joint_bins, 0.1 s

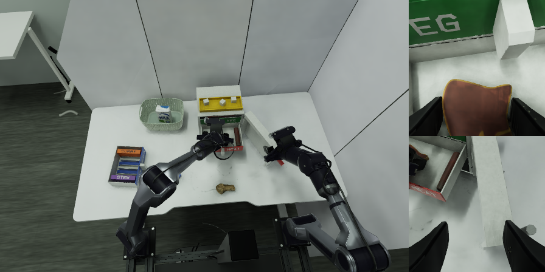R joints 7 59 -44 13 39 -21, 280 -235 232, 63 24 -74, 36 -93 0, 51. L joints -50 123 -96 27 46 -52, 399 -33 107, 51 -9 -85, -19 -98 -1, 62. Camera -99 32 1038, 48 -1 -88, -7 -100 -2

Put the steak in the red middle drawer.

128 128 128 128 128 128 127 128 128 128 128 128 128 197
